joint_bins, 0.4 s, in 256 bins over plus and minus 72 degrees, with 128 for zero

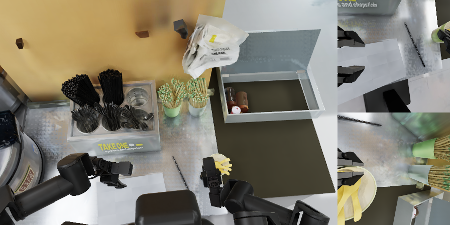R joints -4 -57 53 -123 -61 15 -56, 352 -197 73, 74 -1 -67, 11 -99 13, 12. L joints -54 74 -78 -134 17 39 -50, 294 174 158, -7 -41 -91, -99 16 0, 41. Camera -28 -10 1388, 45 -2 -89, -7 -100 -1

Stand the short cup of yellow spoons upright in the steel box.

126 122 124 117 120 133 122 0 128 128 128 128 128 128 128 96
